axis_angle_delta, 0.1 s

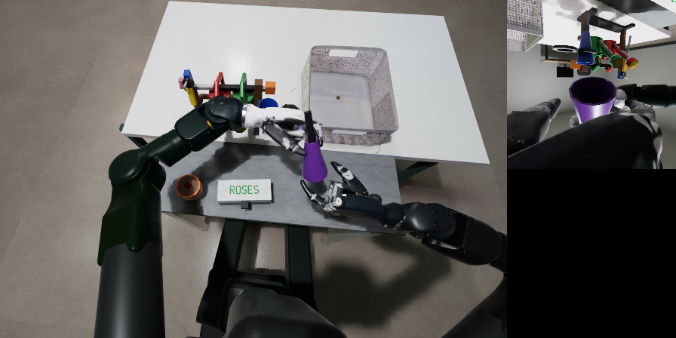R 359 -61 250, 78 58 -23, -61 79 -4, 74, tips -15 65 176, -16 153 183, -23 96 122, -42 99 120, -60 102 115. L 392 -32 297, -79 -61 2, 61 -79 4, 33, tips -4 96 169, -6 148 179, 4 105 117, 24 109 118, 42 111 116. Camera 171 60 717, 36 6 -93, 13 -99 -1

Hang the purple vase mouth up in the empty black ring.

right position: 0.3 0.4 -0.4; rotation: 0.53 0.81 0.24 0.7; gripper: 7.9; thumb: 0.0 0.0 0.0; index: 0.0 0.0 0.0
left gripper: 0.0; thumb: 0.0 0.0 0.0; index: 0.0 0.0 0.0
